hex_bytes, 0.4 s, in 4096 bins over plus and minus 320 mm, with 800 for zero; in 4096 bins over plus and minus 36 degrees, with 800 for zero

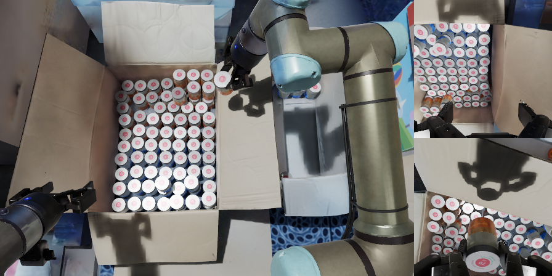R 52 672 357, -28 96 -3, 25 5 -97, 45. L -309 632 68, 1 88 48, -100 1 1, 88. Camera 1073, 0 96 27, 100 1 0

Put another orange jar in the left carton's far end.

5FF6E392E927742B03F10800800800800800800000
